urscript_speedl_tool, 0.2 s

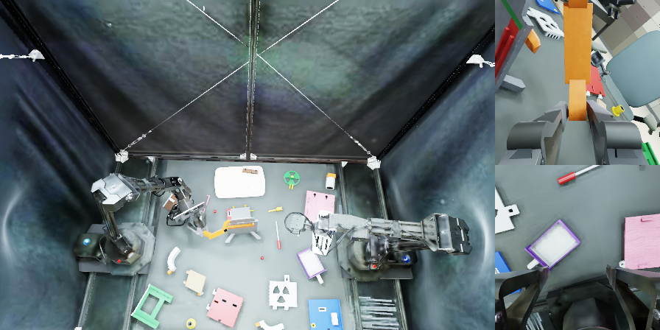R 280 1084 231, 1 100 -1, 29 1 96, 65. L -146 1140 266, 48 34 -81, -49 -66 -57, 18. Camera 1254, 2 90 44, 100 -2 0

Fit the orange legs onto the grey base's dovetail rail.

speedl(in_tool([0.000, 0.000, 0.000, 0.00, 0.00, 0.00]), a=5) # right
rq_move(0) # right
speedl(in_tool([0.009, 0.036, 0.082, -0.27, 0.13, -0.80]), a=5) # left
rq_move(255) # left
